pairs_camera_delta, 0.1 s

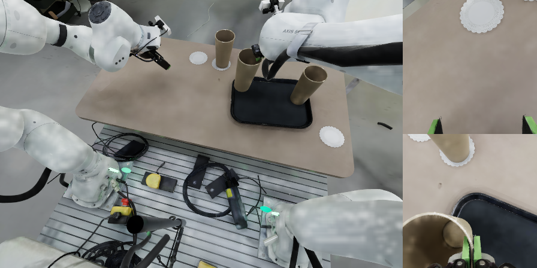R 216 -287 696, -16 6 98, 95 -25 17, 6. L -171 -322 823, 29 0 96, 68 70 -21, 87. Camera 703, -2 -45 -89

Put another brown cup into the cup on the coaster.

R: position x=-13 y=-53 z=-28 rotation rx=-0.3 ry=+0.3 rz=+0.0 grip=-5
